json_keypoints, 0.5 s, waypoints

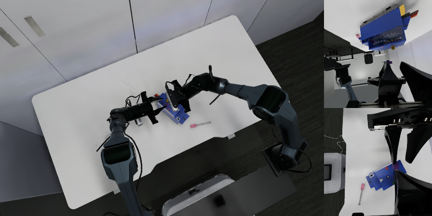R 390 -7 168, 11 45 -88, 99 -1 12, 3. L 402 36 167, 2 -89 -46, 99 -4 13, 31. Camera 132 192 1229, 23 -13 -96, -43 -90 2
{"right": {"points": [377.0, -61.2, 274.3, 378.5, -6.6, 166.8, 401.8, -6.9, 169.5]}, "left": {"points": [399.2, 142.7, 222.4, 427.2, 35.3, 170.3, 377.1, 37.3, 163.8]}}

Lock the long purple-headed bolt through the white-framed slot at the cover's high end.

{"right": {"points": [378.0, -64.7, 274.7, 382.7, -10.0, 167.6, 402.6, -10.5, 170.0]}, "left": {"points": [396.0, 155.5, 228.3, 422.6, 47.8, 176.0, 372.0, 50.1, 170.3]}}
